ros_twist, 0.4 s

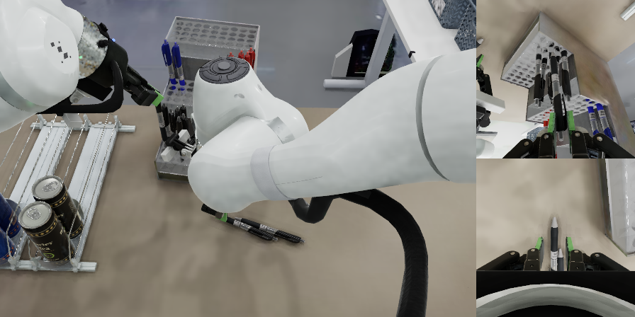R 455 16 39, 0 1 -100, 92 -40 0, 29. L 596 150 204, 34 -48 -81, 81 58 -1, 16. Camera 8 5 719, 65 -2 -76, 0 -100 2

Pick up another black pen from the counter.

right_twist: {linear: {x: 0.003, y: 0.003, z: -0.021}, angular: {x: 0.00, y: 0.00, z: 0.00}}
right_gripper: {position: 0.028}
left_twist: {linear: {x: 0.014, y: -0.008, z: -0.005}, angular: {x: 0.08, y: -0.09, z: 0.00}}
left_gripper: {position: 0.000}
